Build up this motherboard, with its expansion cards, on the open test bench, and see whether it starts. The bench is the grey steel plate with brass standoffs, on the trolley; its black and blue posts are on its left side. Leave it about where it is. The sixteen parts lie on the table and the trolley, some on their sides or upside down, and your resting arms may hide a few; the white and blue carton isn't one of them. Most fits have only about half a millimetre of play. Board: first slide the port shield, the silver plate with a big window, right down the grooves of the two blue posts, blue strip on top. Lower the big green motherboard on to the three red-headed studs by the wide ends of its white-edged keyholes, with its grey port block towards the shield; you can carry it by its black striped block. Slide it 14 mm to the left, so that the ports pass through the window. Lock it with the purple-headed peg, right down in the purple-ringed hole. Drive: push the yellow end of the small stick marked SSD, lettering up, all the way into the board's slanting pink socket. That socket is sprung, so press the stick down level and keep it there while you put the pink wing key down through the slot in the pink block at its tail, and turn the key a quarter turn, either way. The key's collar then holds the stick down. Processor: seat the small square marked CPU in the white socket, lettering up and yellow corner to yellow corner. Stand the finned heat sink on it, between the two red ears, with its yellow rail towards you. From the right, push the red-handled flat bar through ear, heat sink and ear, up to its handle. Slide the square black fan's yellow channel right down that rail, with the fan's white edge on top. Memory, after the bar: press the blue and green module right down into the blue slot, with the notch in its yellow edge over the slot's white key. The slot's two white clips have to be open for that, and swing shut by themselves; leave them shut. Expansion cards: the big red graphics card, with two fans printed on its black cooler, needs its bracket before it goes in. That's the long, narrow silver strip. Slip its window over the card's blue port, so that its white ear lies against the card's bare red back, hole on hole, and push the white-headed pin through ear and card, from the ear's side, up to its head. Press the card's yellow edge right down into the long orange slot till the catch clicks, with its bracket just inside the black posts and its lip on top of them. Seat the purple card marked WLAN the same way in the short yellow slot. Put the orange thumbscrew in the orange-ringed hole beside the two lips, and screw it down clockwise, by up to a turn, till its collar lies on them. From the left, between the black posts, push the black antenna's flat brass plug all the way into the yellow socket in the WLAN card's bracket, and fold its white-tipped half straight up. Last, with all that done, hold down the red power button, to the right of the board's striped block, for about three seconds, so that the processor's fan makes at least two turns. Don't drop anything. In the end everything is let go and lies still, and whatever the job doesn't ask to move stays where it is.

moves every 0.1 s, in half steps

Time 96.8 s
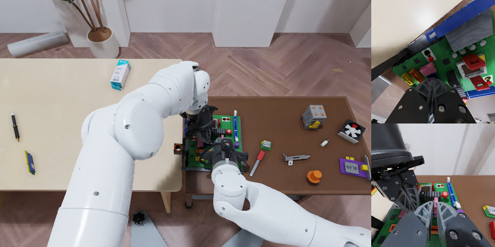C559 R532688349506549587600499494006e596649255 L520694350525594477556505583000e474593304

hold
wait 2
R500506500
R500512500
R500514500
R500512500
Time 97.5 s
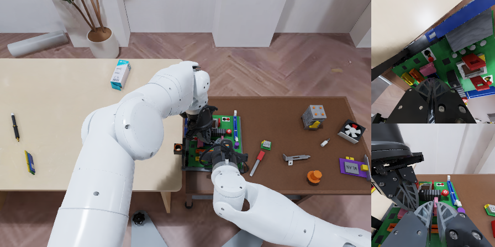C559 R532690349506549587600499494006e595650254 L520694350525594477556505583000e474593304

R500510500
R500508500
R500504500
R502504500
R502504500
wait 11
R500504500
R500504500
R500506500500482500494
R500506500500466500494
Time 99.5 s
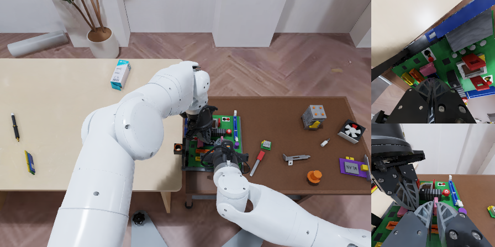C559 R532691349499548588600500502006e598648253 L520694350525594477556505583000e474593304

R502504498498460500494
R502504498498460498494
R502506498498460498494
R502506498498460498494
R502504498498460498494
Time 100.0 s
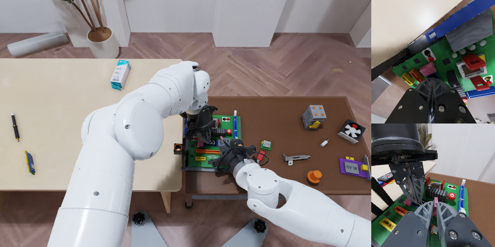C559 R532691349468548582593500537006e612638252 L520694350525594477556505583000e474593304

R502504498498462498494
R502506498498462498494
R502506498500460498494
R502504498500460498494
R502506498498462498494e507484508
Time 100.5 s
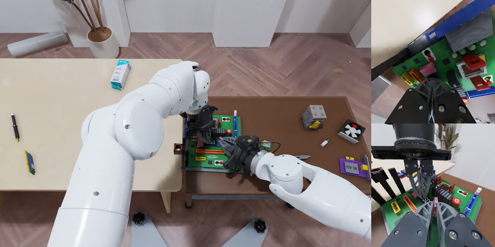C559 R532691349441548565574499567006e618629254 L520694350525594477556505583000e474593304

R502504500498462498494e501490512
R502504500498462498494
R502504500500462498494
R502504502500462498494
R502504502500462498494
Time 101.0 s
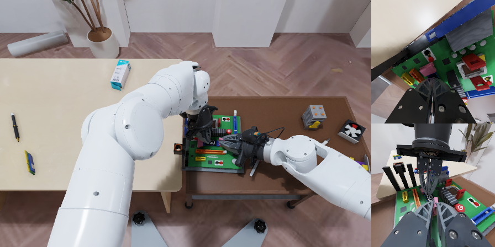C559 R531691348422548540546499589006e617627259 L520694350525594477556505583000e474593304

R502504502500462498494
R500506500500462498494
R502504502500462496494
R500504502500460496494
R500504502500460498494
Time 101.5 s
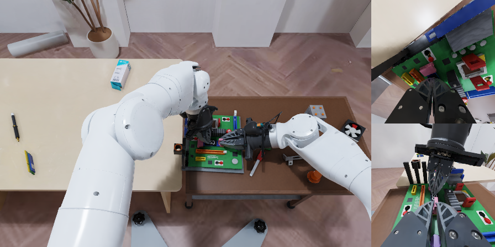C559 R531691348413548511512499599006e609626270 L520694350525594477556505583000e474593304

R502506502500478498494
R500504502500494496494
R500504500
R500506500
R500506500
R500504500
R502504500
R500504500
R500506500
R500506500
R502504500
R502504500
R500506500
R500502500500500498514 L500480500
R500500500500500500509 L500462500
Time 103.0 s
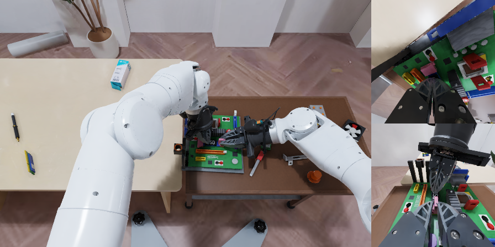C559 R532692348413549505506500600012e605626274 L519693349524594476556506582000e472591304

R516490499500500500506 L498440502502500496500
R532478498 L498428504506498494500
R538476501 L479434491509498491500
R532476504502502496500 L462444474511498487500
R524476506502502494500 L454454471509498489500
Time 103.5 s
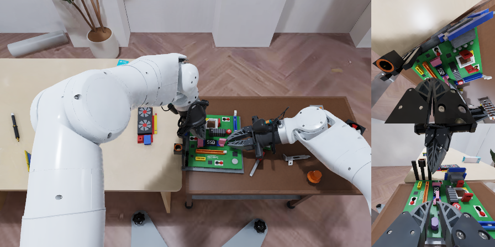C559 R538689347414550505507501600015e609624272 L513680346531593483555497584000e461575302

R536476504501504490500 L452464467507498489500
R548474503499506484500 L448472465507500489500
R536480506499504488500 L462482476504500494500
R542480505501504490524 L479486483504498496500
R560484502499506484524 L479486485506500496500
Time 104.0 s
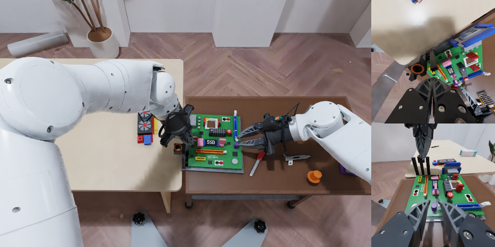C559 R549686346420559508511502599031e615619269 L504676339537592487554490584000e448565297

R568480503499506482514 L473486484504500496500
R566482504499506482500 L473486484504498494500
R570488503499508482500 L467486482506498494500
R569490505499508482500 L467484482506498496500
R569498505499510480500 L469480480506498494500
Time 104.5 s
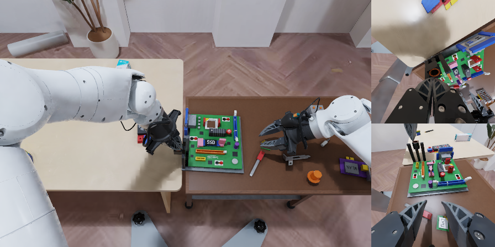C559 R567686346432572511519503598039e621613265 L495675334541591491552485584000e439561292

R567502506499510478500e513492485 L471480482506500494500e450488469
R559504506499508480500e509496487 L473482484506500494500e456492473
R526500504501504492500 L489486493
R516514501499506490500 L500490500
R518524503499508484500 L504492504
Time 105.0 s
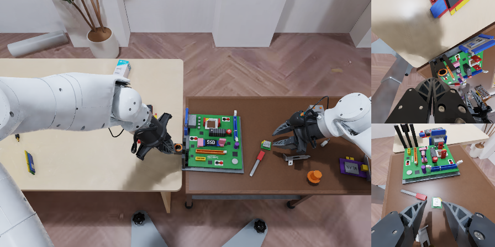C559 R577688348444581515526501596039e622612263 L490673331543590494551481584000e432560288

R514524501497508484500 L504492504
R508512501499504490500 L504492504
R498508504500502494500 L504492504
R492508505 L502494504
R490510505502500498500 L502496502
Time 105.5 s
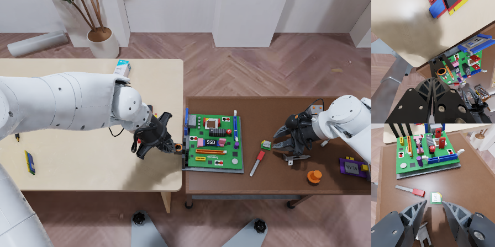C559 R578692348450585516530500595039e622612263 L491672332544590494551481584000e432559288

R494510504502502496500
R492514503
R488512503500500498500
R494508500
R498504500
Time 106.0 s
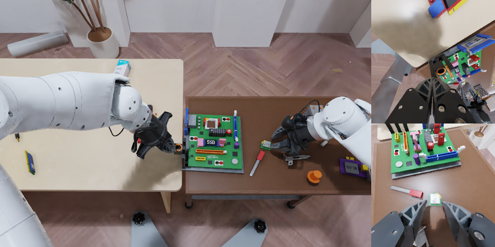C559 R577695349452586516531499595039e621613264 L491672332544590494551480584000e432559288

hold
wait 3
R492512501
R488520503
R488522501
R490516503
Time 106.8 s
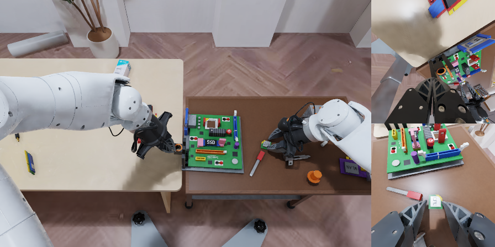C559 R575698349452586516531499595039e619615265 L491672332544590494551480584000e432559288

R492514503
R492514503
R496510500
R494510500
R494512502
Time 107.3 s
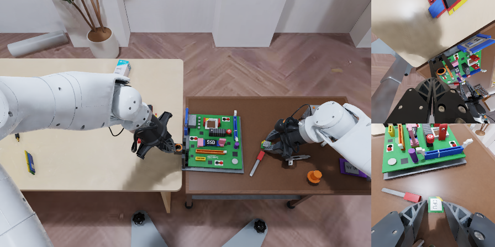C559 R574701350452586517531499595039e618616266 L491672332544590494551480584000e432559288

R494510502
R498504500500498500460
R500500500500498500460
R500500500500500500475
R500500500500500500477
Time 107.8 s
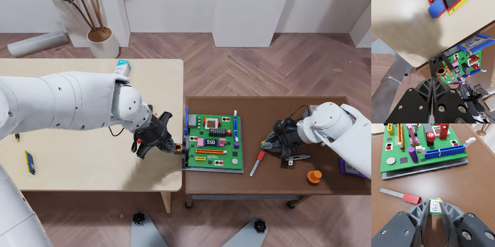C559 R573702350452586516530499595023e618616267 L491672332544590494551480584000e432559288

R500500500500500500477
R500500500500500500477
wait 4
R500478500
R500456500
R483428513502494500490
R466412524504490500490
R448426532504490500490
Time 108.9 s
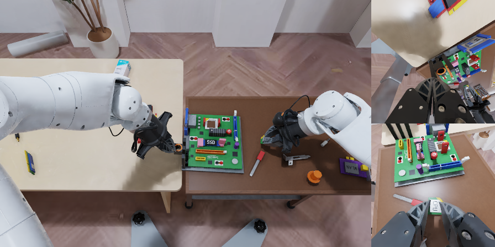C559 R569691350452587513527500596023e618613268 L491672332544590494551480584000e432559288

R438446532502492500490
R436456530502492500490
R459468523504494500490
R457474523502496500490
R446474528500496500490
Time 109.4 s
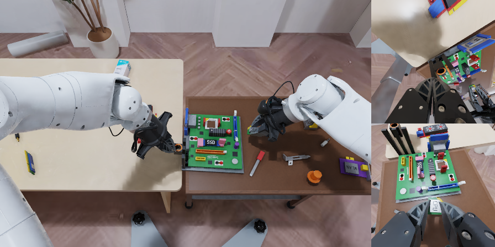C559 R556684356452587510521500598023e612611275 L491672332544590494551480584000e432559288

R430468533502492502490
R455476523
R455482523502496500490
R446484528502496500490
R430480533502494500490e444504536
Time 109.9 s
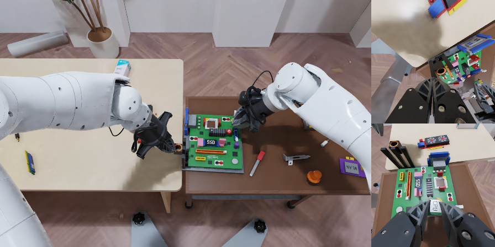C559 R542680361451587508516500599023e602611283 L491672332544590494551480584000e432559288

R455484523e460504525
R449492521500496502490
R443506524500492500490
R432504529502490502490
R455498523
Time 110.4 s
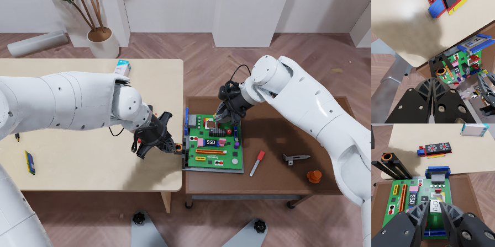C559 R527681366450587505511500599023e589612290 L491672332544590494551480584000e432559288

R477514516502496500490
R487526513
R486530507500496500490
R490528503
R496524500
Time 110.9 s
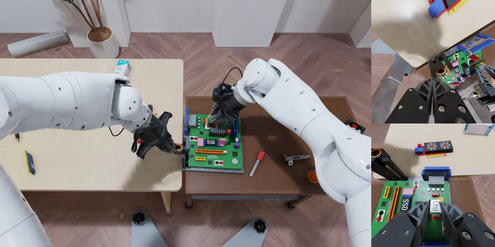C559 R524687369450587505508499600023e581613292 L491672332544590494551480584000e432559288

R500520500
R500518500
R500518500
R500516500
R500516500
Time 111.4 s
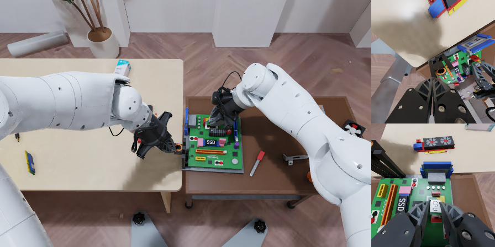C559 R524691369450587505508499600023e579615292 L491672332544590494551480584000e432559288

R498514500
R498508500
hold
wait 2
R500504498
R500508498500498502490
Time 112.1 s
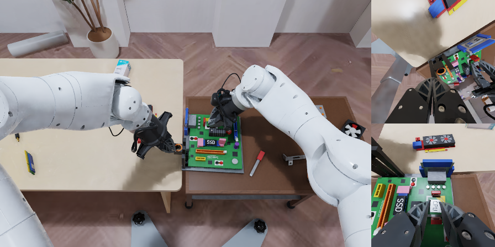C559 R524693369450587504507499600023e578616292 L491672332544590494551480584000e432559288

R500508498
R502508500
R500506500
R500508500
R500508500
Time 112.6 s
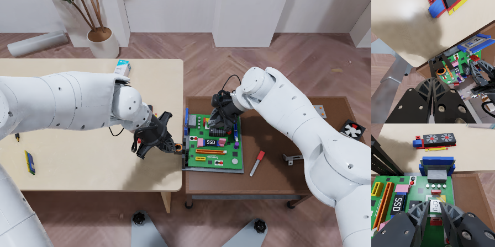C559 R524694369450586504507499600023e576616292 L491672332544590494551480584000e432559288

R500508498
R500504498
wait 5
R498502500
R498504500
hold
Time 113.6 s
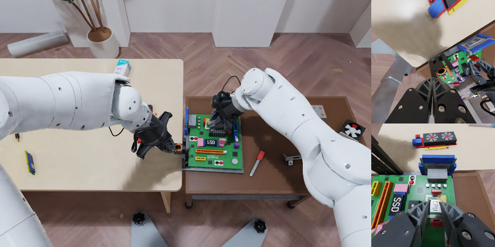C559 R524695369450586504507499600023e576617292 L491672332544590494551480584000e432559288

hold
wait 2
R500500500500500500514
R500500500500500500509
R510482499500500500506
R522464499
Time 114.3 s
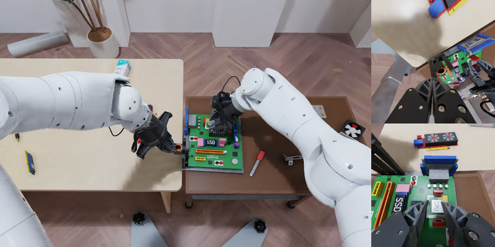C559 R524695368450586503506500600032e577617292 L491672332544590494551480584000e432559288

R532456502500510498500
R532454506500520494500
R538456503498528494500
R548454503497534492500
R564458504499534492530
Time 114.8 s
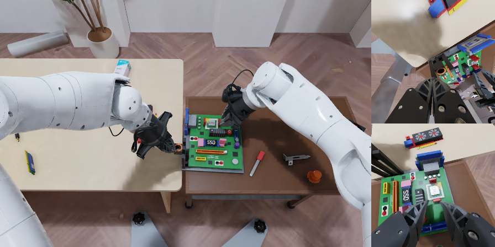C559 R535686367457590511529503596037e592614288 L491672332544590494551480584000e432559288

R566460502500530494530
R554470502500522496518
R554474500502522498500
R564474500500526498500
R570480497500526498500
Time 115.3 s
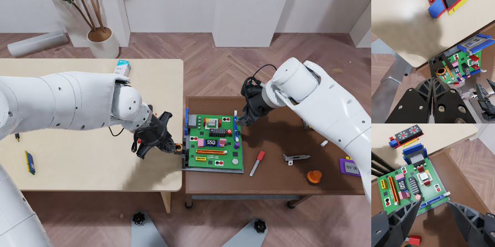C559 R549680367463591518549502587061e602613283 L491672332544590494551480584000e432559288

R568482495500524498500
R570482493500524498500
R576480497500526498500
R548486497500516498500
R548488497500516498500
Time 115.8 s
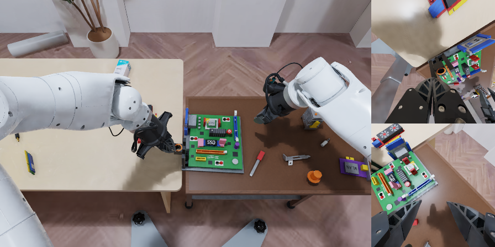C559 R566676365470592525566501575061e611612276 L491672332544590494551480584000e432559288

R560488496502520498500
R580486497502526498500
R552490497500516500500
R554490498502516500500
R564482504504522500500
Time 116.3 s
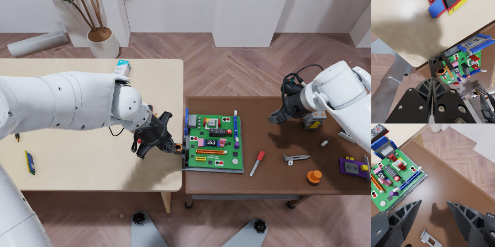C559 R580676364475592530578501562061e617611270 L491672332544590494551480584000e432559288

R582480503504526498500
R554482502502516496500
R554486500502518498500
R566486504504524500500
R578486503506526498500
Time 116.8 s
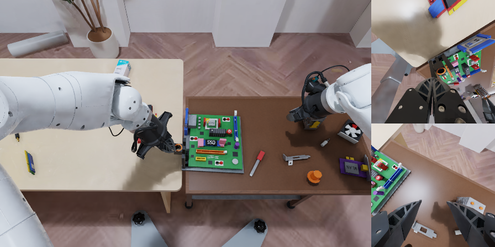C559 R596674364482592536589499546061e622606265 L491672332544590494551480584000e432559288

R574488503506528500500
R574492503506532502500
R558498500504524502500
R552504501504524502500
R548504505506528502500
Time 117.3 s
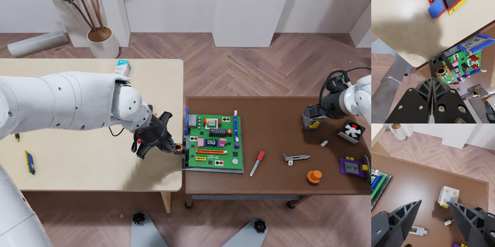C559 R610673365491590543597498523061e625606261 L491672332544590494551480584000e432559288

R544506501504524502500e507490489
R532508504504524504500e506486494
R535504510506524500500
R525500512508522501500
R512504503504512502500
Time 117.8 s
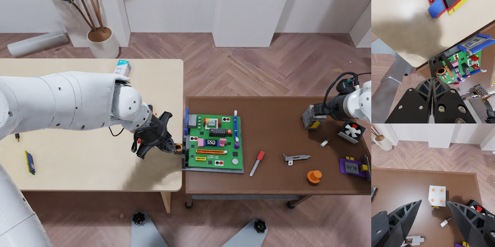C559 R617676366498588548600500504061e626607259 L491672332544590494551480584000e432559288

R506506502502506500500
R504506506502506500500
R503510508502506502500e499488508
R501512510502506502500e497486510
R507504512
